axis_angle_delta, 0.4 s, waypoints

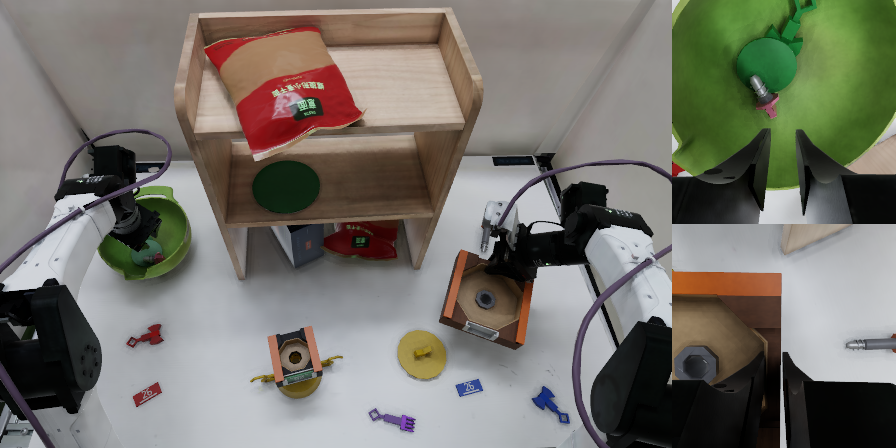R 385 -298 129, 31 65 -70, 93 -36 7, 12. L 459 382 104, 34 32 -88, 87 -45 17, 20. Camera 0 11 831, 56 -2 -83, -1 -100 2

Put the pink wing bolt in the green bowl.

right position: -6.3 9.2 3.0; rotation: 0.10 0.58 0.81 7.1; gripper: 0.0
left position: -0.2 -0.1 5.9; rotation: -0.02 -1.00 0.00 2.6; gripper: 2.1
